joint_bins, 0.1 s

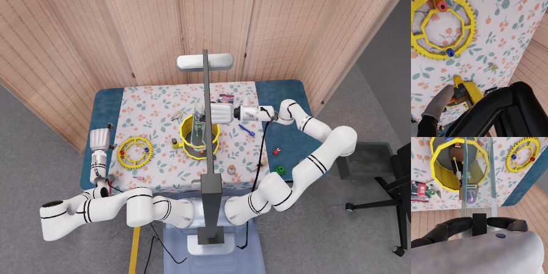R joints 43 -41 57 -102 30 -44 -158, 355 -16 432, 42 38 -82, -28 92 28, 19, tips -7 99 117, -21 115 147, -26 82 95, -39 82 75, -57 86 66. L joints 6 -55 -36 -108 80 60 19, 382 440 260, 50 -44 -75, 86 11 50, 72, tips 21 81 130, 35 148 142, 39 81 90, 54 82 79, 65 87 60. Camera -183 14 1245, 48 -2 -88, -6 -100 -2

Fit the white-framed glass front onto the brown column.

122 123 129 130 121 121 114 19 128 128 128 128 128 128 128 128 128 128 128 128 128 128 128 128 128 128 128 128 128 128 199 128 128 128 128 128 128 128 128 128 128 128 128 128 128 128
